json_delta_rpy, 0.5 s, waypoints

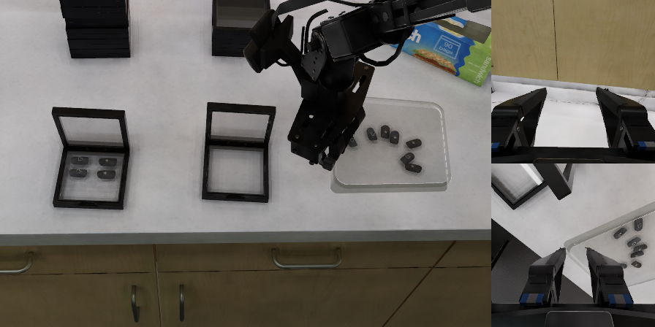R 407 -263 56, -5 -14 -99, 73 -68 6, 28. L 292 313 487, 99 7 10, 7 -100 -2, 65. Camera 1 0 701, 53 -19 -83, -21 -97 9

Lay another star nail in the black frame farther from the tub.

{"right": {"position": {"x": 40.0, "y": -113.9, "z": 1.5}, "rotation": {"roll": 6.2, "pitch": -4.2, "yaw": 13.2}, "grip": 0.41}, "left": {"position": {"x": 0.1, "y": 0.0, "z": 0.2}, "rotation": {"roll": 0.1, "pitch": -0.1, "yaw": 0.0}}}
